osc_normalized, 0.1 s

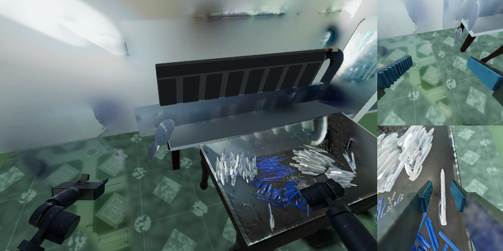R 523 -665 59, 27 -56 -79, -96 -25 -15, 31. L 577 411 92, 74 0 -67, -1 -100 0, 92. Base. Camera 150 1 846, 73 -1 -68, 0 -100 2

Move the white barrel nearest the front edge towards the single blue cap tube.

[-0.018, 0.038, 0.059, 0.004, -0.002, -0.003, 0.34, 0.000, 0.000, 0.000, 0.000, 0.000, 0.000, -0.99, 0.000, 0.000, 0.000]
